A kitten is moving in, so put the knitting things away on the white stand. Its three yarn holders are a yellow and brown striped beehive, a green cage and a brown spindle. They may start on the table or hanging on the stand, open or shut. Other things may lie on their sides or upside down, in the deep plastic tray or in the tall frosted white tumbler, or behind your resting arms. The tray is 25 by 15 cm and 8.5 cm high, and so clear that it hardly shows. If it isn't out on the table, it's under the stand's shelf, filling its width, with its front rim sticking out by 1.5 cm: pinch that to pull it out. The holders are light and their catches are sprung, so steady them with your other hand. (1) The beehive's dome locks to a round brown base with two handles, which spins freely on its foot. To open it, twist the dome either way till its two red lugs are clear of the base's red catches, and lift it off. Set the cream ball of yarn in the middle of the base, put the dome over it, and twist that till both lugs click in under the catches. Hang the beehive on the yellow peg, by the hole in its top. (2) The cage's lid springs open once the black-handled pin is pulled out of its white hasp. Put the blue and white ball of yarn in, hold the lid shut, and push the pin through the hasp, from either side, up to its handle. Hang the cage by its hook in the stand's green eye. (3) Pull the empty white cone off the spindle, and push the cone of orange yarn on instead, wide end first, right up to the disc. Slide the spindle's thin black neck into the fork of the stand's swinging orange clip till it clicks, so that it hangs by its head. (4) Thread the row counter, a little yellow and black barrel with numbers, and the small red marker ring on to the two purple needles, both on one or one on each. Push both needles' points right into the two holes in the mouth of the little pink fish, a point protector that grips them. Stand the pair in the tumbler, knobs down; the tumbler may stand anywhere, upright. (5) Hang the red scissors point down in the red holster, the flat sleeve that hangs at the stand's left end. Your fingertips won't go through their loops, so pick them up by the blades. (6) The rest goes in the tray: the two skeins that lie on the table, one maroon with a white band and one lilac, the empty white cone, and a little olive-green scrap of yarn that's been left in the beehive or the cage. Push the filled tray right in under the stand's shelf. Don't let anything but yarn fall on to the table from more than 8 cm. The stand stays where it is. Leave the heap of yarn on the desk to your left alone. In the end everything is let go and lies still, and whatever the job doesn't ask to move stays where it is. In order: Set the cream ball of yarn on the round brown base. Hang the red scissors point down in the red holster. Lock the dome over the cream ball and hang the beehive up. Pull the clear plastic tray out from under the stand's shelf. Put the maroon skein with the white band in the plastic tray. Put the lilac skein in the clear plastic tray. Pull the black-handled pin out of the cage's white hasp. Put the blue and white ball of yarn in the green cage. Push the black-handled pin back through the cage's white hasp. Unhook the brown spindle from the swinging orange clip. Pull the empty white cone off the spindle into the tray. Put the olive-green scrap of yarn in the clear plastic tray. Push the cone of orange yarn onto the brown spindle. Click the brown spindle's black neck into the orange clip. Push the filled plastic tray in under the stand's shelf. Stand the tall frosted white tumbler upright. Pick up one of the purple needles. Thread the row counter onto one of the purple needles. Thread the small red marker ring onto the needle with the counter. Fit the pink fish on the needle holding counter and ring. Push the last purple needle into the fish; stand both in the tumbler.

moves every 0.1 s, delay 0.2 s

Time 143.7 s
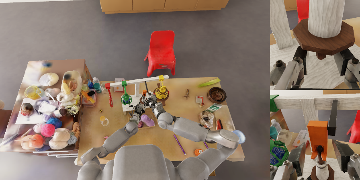C563 R519785390461541582590501543047e629738287 L520831395534530589594500465035e430785268

R498502505 L500501504
R498502506 L499503503501499501500
R499501504 L499503501
R500499503 L501502499
